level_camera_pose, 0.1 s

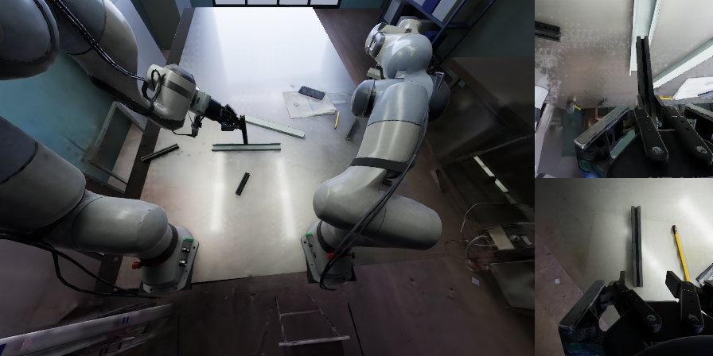R 521 600 761, -16 94 -31, -83 4 55, 61. L -97 545 561, 77 64 4, -4 -2 100, 20. Camera 704, 2 87 49, 100 -3 0
R630650440484594469417504555061 L476636390577564504496498600020

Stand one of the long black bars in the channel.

R633648441482594471415500553060 L476640392576564504495500600000
